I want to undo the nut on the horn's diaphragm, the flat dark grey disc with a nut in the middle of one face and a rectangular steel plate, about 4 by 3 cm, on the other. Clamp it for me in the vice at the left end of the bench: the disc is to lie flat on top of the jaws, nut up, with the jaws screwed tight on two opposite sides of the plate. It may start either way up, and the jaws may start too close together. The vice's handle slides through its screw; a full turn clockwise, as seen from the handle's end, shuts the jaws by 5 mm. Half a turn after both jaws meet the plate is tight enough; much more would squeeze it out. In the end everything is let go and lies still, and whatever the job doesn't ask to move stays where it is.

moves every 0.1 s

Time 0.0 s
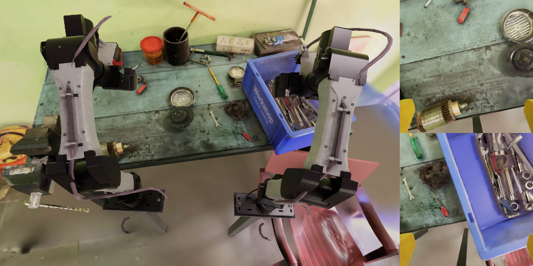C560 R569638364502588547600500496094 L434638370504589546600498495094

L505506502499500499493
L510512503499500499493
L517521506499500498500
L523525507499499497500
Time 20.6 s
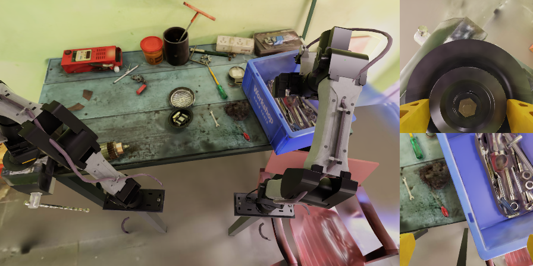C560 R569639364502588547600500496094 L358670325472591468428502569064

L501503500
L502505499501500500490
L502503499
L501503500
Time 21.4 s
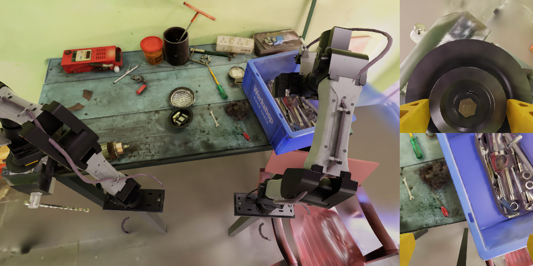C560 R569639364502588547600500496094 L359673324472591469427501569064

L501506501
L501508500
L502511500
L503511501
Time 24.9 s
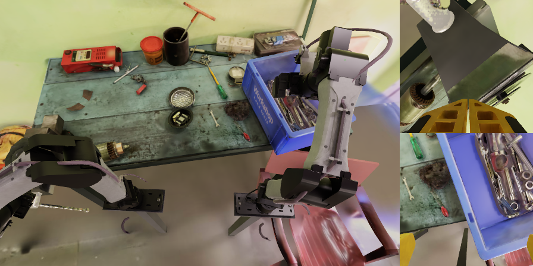C560 R569639364502588547600500496094 L367675301473568568419446522000

L504515505533502505500
L502514504533501506500
L501514502532500508500
L498510501526499510500
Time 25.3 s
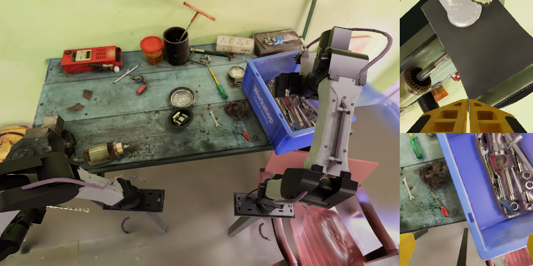C560 R569639364502588547600500496094 L371682301476545586416446505000

L495507500519498511500
L503512502512498511500
L513521503508498509500
L521528504506498506500
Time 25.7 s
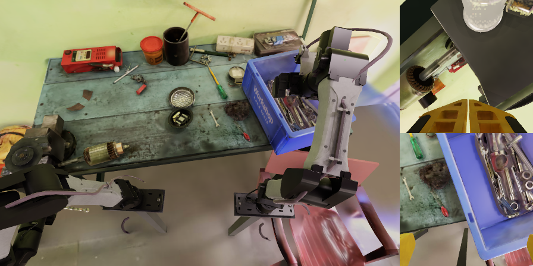C560 R569639364502588547600500496094 L375688301474535590419441499000

L516523503504498505500
L510528503503498504500
L505535503503499503500
L506542504504499500500
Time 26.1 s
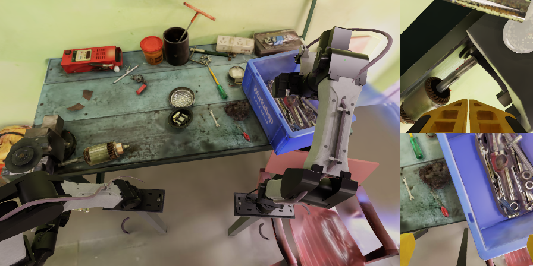C560 R569639364502588547600500496094 L379698301473534590422438500000

L505532504505498500500
L500526503504498500500
L495526502504498501500
L491527502504498500500
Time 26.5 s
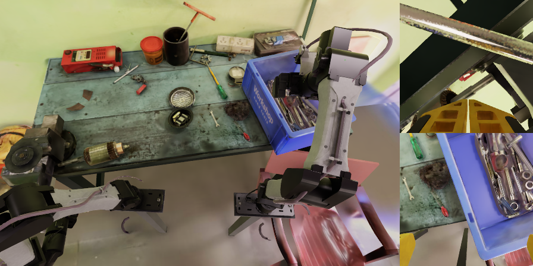C560 R569639364502588547600500496094 L380709301473534590421438499000

L487525503504498500500
L475523500504497501500
L466524500504497500500
L461525501505497500500
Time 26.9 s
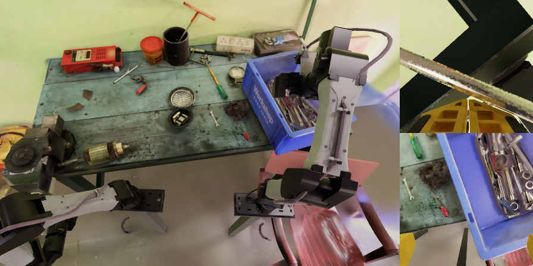C560 R569639364502588547600500496094 L374718300474535590422438501000

L468518502506496499500
L464513502506496499500
L458509501506496500500
L450508501506496501500
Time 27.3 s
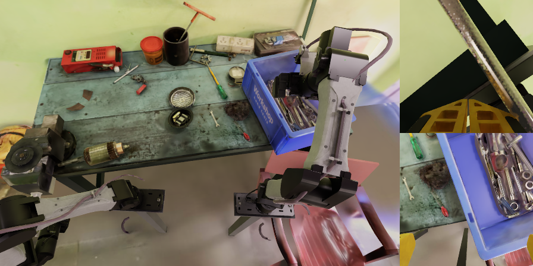C560 R569639364502588547600500496094 L365724299475536590420440502000

L457505502506496501500
L462497504508495501500
L465493504508496501500
L465491505508496503500
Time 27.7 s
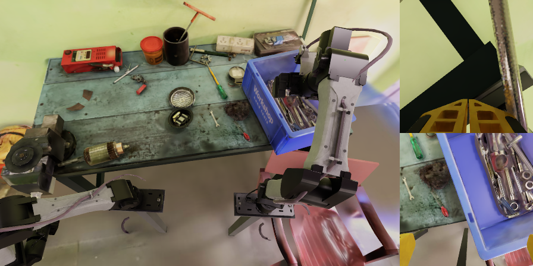C560 R569639364502588547600500496094 L356726298475538589419441502000

L468490506508496504500
L472489506508496503500
L474489506508497504500
L474488505508497504500
